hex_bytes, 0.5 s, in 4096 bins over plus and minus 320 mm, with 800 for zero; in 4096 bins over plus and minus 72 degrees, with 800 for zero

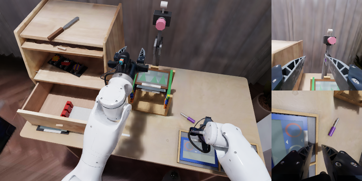R 314 805 293, 7 94 33, 18 -34 92, 25. L -5 480 508, 24 5 97, 97 -7 -24, 59. Camera 861, 0 83 56, 100 0 0

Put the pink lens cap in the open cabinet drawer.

800800800800800800B8F9299B9A1783E9368684F2
